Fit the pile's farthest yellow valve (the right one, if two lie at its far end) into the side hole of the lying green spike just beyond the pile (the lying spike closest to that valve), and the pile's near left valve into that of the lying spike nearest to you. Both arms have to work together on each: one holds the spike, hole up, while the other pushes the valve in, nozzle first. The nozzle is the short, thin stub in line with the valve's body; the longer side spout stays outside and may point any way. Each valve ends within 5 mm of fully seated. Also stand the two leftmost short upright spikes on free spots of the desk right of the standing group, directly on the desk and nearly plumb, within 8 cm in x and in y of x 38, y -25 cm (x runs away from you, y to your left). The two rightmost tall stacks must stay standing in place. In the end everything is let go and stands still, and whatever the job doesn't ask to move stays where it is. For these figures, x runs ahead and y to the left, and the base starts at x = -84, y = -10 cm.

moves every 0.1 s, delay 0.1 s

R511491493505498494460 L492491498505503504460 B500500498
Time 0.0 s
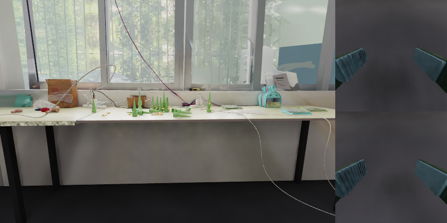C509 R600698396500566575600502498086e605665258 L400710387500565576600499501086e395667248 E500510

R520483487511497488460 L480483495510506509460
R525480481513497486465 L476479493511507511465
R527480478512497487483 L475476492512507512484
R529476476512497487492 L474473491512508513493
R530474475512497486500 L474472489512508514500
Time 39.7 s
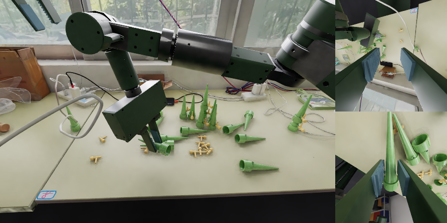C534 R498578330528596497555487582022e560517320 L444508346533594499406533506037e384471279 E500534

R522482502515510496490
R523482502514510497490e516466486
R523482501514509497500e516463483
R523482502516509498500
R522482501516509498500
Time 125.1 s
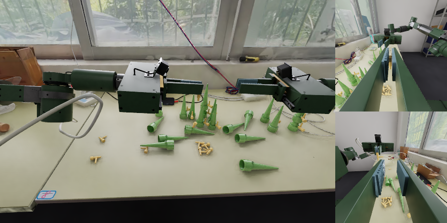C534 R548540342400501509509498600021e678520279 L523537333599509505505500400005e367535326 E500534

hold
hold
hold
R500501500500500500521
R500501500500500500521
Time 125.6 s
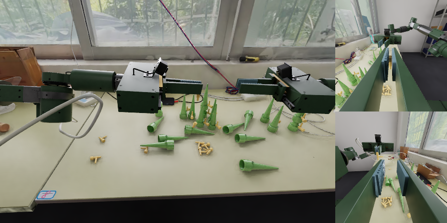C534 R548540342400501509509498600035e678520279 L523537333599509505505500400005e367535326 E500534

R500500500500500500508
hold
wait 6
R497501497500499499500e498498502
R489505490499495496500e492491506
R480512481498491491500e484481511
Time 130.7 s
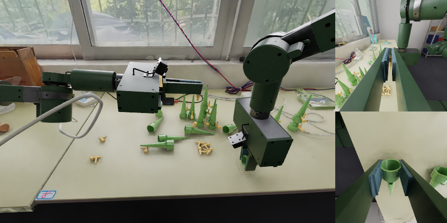C534 R557584322510599500497501600027e593465271 L523537333599509505505500400005e367536326 E500535

R499495500
hold
hold
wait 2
R498497501499492501490
R496495502499484502490
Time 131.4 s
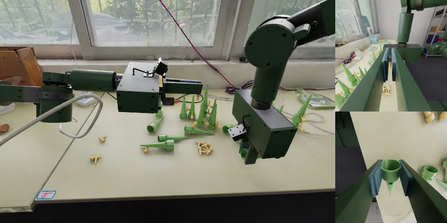C534 R556582323509600500491501600027e596465270 L523537333599509505505500400005e367536326 E500535

R495495502499482502490
R495495502499481502490
R495495502499481502490
R495495501499482502490
R495494501499482502490
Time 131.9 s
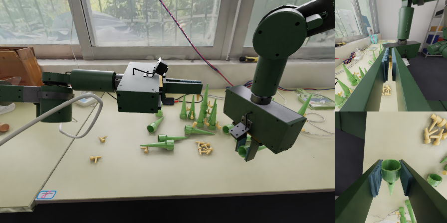C534 R553579323506600500457502590027e603467274 L523537333599509505505500400005e367536326 E500535

R495495502499482502490
R495495502499482502490
R495495502499482502490
R495495502500482502490
R495495502500482502490
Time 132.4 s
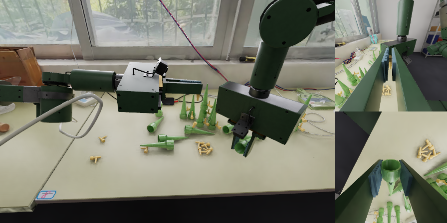C534 R551577325502600501429501571027e610469279 L523537333599509505505500400005e367536326 E500535

R494495502500482502490
R494496502500482502490
R495496502500482502490
R495495502500481502490
R494495502500481502490
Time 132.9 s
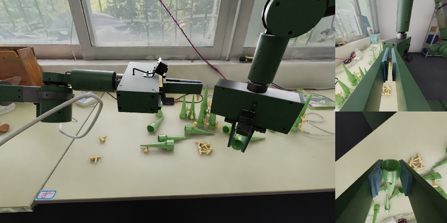C534 R548574326499600501409499542027e615472283 L523537333599509505505500400005e367536326 E500535

R494495502501482502490
R495496502501482502490
R495496502501482501490
R495496502501482501490
R494495502501482502490
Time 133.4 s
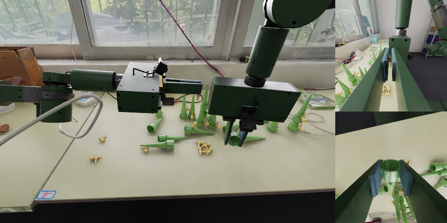C534 R545572327496600501400496508027e619476288 L523537333599509505505500400005e367536326 E500535

R494495502501482502490
R495496502501482502490
R495496502501482502490
R494495502501482502490
R494495502502482502490
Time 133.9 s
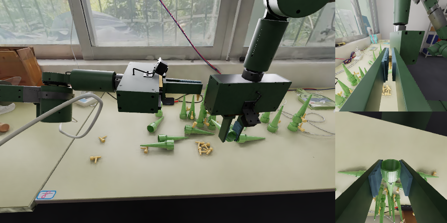C534 R542569328492600501404492474027e622480293 L523537333599509505505500400005e367536326 E500535

R495496502502482502490
R495496502502482502490
R494496502502482501490
R494496502502482501490
R494496502502482502490
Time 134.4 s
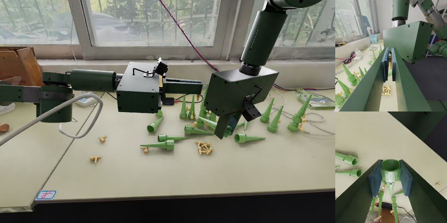C534 R539567329489599501419492442027e624484297 L523537333599509505505500400005e367536326 E500535

R494496502502482502490
R495495502503482502490
R495495502503482502490
R494496503503482502490
R494496502503482502490
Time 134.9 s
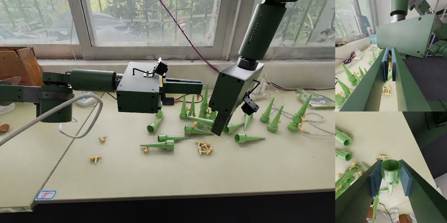C534 R536564330485599502441492420027e625487301 L523537333599509505505500400005e367536326 E500535

R494496502503482502490
R494496502503482501490
R495496502503482501490
R495496502504482502490
R494496502504483502490
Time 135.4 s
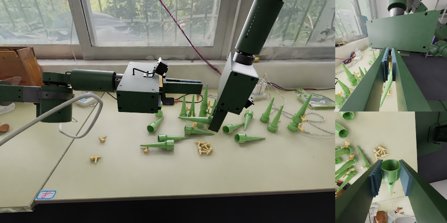C534 R533562331482598502472497404027e625491305 L523537333599509505505500400005e367536326 E500535

R494495502503483502490
R494495502503482501490
R488491505504485501490
R482486507503488501490
R488491504501493501490
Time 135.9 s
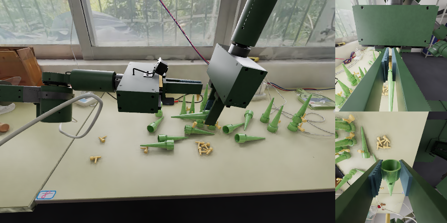C534 R527557333478598502504503400027e624494308 L523537333599509505505500400005e367536326 E500535

R496499501
hold
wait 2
L501502501
L502504501
L502505501
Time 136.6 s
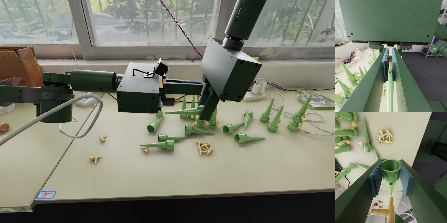C534 R526556334477597502506503400027e622494310 L523538333599509505505500400005e367536326 E500535

L502505500
L502504501
L502504501
L501504500
L500505499
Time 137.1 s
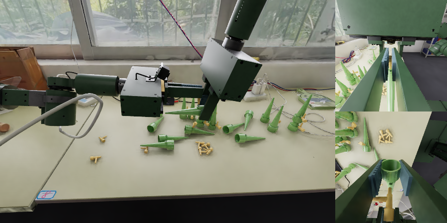C534 R526556334477597502506503400027e622494310 L524540334599509505505500400005e367539327 E500535

L500505498
L501504498
L500502499
hold
hold
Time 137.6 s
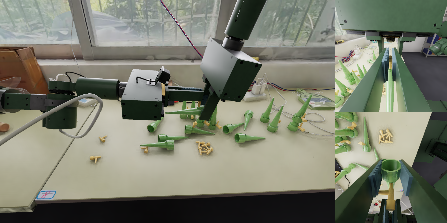C534 R526556334477597502506503400027e622494310 L524541333599509505505500400005e368541327 E500535

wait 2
L499500502
L498499503
L498499504
L499499502
L500502500
L501504498
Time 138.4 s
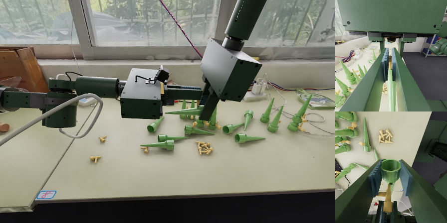C534 R526556334477597502506503400027e622494310 L523541334599509505505500400005e367541327 E500535

L501504498
L501503498
L500504499
L499505500
L499505501
